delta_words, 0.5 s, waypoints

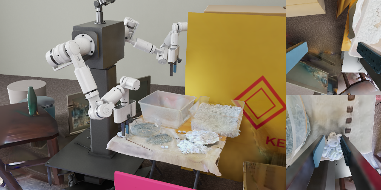R -102 867 1733, 0 100 0, -61 0 -80, 29. L 214 644 2231, -1 100 0, -32 0 -95, 94. Camera 890, 0 34 94, 100 0 0

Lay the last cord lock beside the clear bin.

R down 2 tipaway 0 close 6 L right 0
